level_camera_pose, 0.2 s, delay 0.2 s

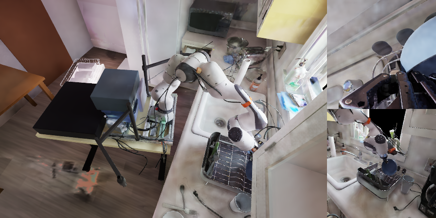R 580 926 375, 70 71 -1, -51 49 -70, 6. Camera 1097, 0 79 62, 100 0 0
R645731344570571499449549430006

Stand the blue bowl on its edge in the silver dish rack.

R644731344570572499448549430000
